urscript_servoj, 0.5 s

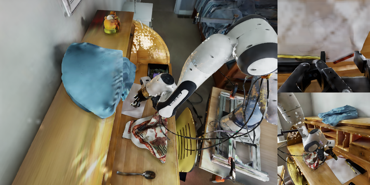R joints 13 28 -2 -134 12 194 -5, 621 95 78, 51 4 -86, -8 100 1, 50. Camera 407 527 887, 22 -52 -83, -92 -39 0
servoj([0.2294, 0.4893, -0.0288, -2.3408, 0.2158, 3.3942, -0.0799])
rq_move(102)

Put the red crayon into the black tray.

servoj([0.4129, 0.8123, -0.1308, -2.0400, 0.3534, 3.5750, -0.0075])
rq_move(103)
